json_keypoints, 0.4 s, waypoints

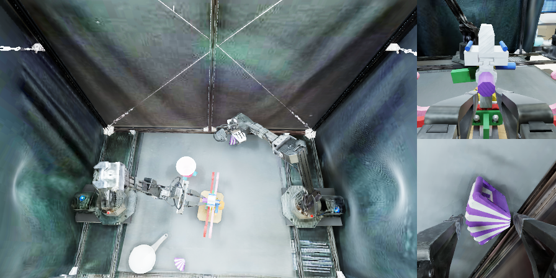R 380 -154 23, -2 -4 -100, 91 42 -4, 60. L 0 28 133, -15 -99 -2, -99 15 0, 19. Camera -219 16 1240, 44 -1 -90, 1 -100 1
{"right": {"points": [382.7, -148.5, 143.1, 344.1, -170.6, 24.6, 416.8, -137.1, 21.8]}, "left": {"points": [18.2, 146.8, 135.5, -19.1, 31.2, 132.6, 19.4, 25.3, 132.6]}}

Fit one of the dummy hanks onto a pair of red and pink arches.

{"right": {"points": [372.4, -131.9, 142.3, 336.0, -150.3, 22.5, 407.7, -113.4, 22.2]}, "left": {"points": [18.0, 146.8, 135.4, -13.8, 30.3, 132.6, 14.2, 26.1, 132.6]}}
